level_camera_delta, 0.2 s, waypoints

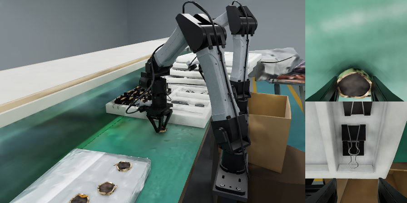R 290 293 1239, 13 99 -2, 35 -2 94, 49. L 28 393 848, 3 100 -5, 55 2 83, 41. Camera 411, 0 32 95, 100 1 0

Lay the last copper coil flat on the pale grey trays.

R500500500499499500499 L492431511504500503494
